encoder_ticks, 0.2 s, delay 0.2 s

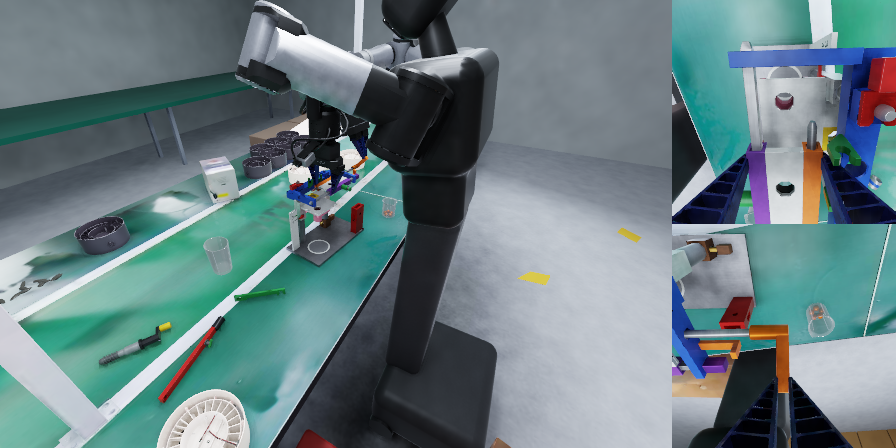R joints -93 -64 75 -110 -116 88 -15, 247 -144 257, -30 4 -95, -14 -99 0, 12. L joints -114 51 -97 -120 -78 -68 97, 278 70 220, 1 9 -100, 99 -14 0, 64. Camera -163 769 644, 41 -72 -56, -87 -50 0
989,1316,2901,793,729,3050,1873,12,754,2628,949,687,1155,1278,3156,64

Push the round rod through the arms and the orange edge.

984,1334,2902,803,728,3048,1887,0,754,2628,949,687,1155,1278,3156,23
